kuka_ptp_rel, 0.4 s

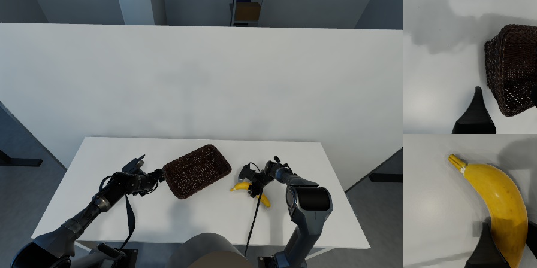R joints 1 106 -56 18 38 -74, 328 -248 17, 9 17 -98, 88 -47 0, 38. L joints -23 70 -45 -8 40 -53, 268 180 155, 42 -24 -88, 47 -77 43, 65. Camera -103 -15 902, 65 2 -76, 4 -100 1

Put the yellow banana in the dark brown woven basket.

R: PTP_REL {A1 -0.11, A2 -2.35, A3 -2.20, A4 -1.63, A5 4.94, A6 0.87}
R: GRIP(0.0)
L: PTP_REL {A1 -0.31, A2 -0.04, A3 -0.08, A4 0.27, A5 0.07, A6 -0.50}
L: GRIP(66.3)
